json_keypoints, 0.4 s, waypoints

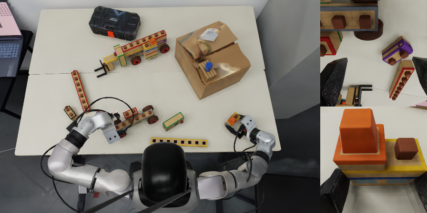R 277 -324 18, 62 60 -50, 70 -72 0, 67. L 267 227 106, 22 11 -97, -41 91 1, 77. Camera 14 3 1034, 32 0 -95, -2 -100 -1
{"right": {"points": [202.7, -396.5, 77.8, 246.9, -293.1, 17.5, 307.6, -355.4, 17.8]}, "left": {"points": [240.3, 214.7, 222.3, 247.5, 271.8, 106.2, 287.0, 182.8, 105.7]}}

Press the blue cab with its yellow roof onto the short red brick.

{"right": {"points": [202.6, -395.5, 77.4, 262.3, -308.0, 17.2, 292.1, -338.6, 17.3]}, "left": {"points": [240.2, 214.5, 222.3, 247.1, 272.5, 106.4, 287.4, 182.1, 105.8]}}
